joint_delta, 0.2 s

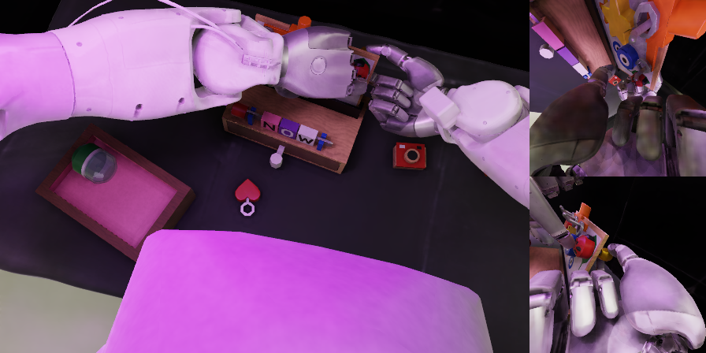R joints 89 -25 -41 56 82 14 -31, 583 -51 153, 41 87 28, 20 -38 90, 19, tips -46 -82 197, -43 -108 196, -26 -77 97, -6 -78 92, 12 -86 82. L joints 100 -28 -32 81 -129 -25 7, 522 -12 161, 46 -23 -86, 25 -90 37, 39, tips -49 73 196, -48 124 197, -27 81 95, -5 83 90, 13 89 80. Camera 174 24 794, 27 6 -96, 21 -98 0

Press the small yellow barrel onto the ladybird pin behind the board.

R505494498515497499508481t500500500i500500500 L500500500500500500500501m500500500
